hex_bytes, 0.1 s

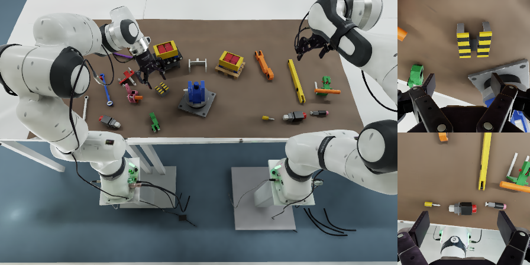R 435 711 659, -1 100 0, 99 1 11, 88. L -212 888 674, 34 85 -39, 75 0 66, 79. Camera 982, -2 91 42, 100 2 0

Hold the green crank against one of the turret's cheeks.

8008008008008008000017E07AB83481B7E382B24E
